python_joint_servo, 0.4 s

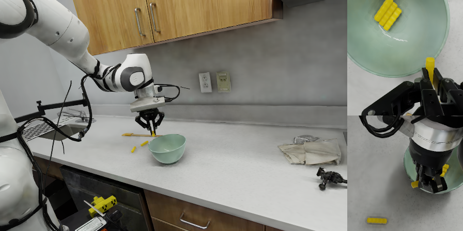R joints -4 1 27 -132 4 136 -40, 479 216 123, 2 7 -100, -87 49 2, 11. Camera 118 -556 467, 50 80 -32, 80 -57 -17
arm.servo_j([-0.065, 0.012, 0.468, -2.309, 0.074, 2.378, -0.700])
arm.gripper.move(0.011)

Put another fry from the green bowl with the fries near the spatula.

arm.servo_j([0.008, 0.101, 0.507, -2.270, -0.008, 2.437, -0.412])
arm.gripper.move(0.000)
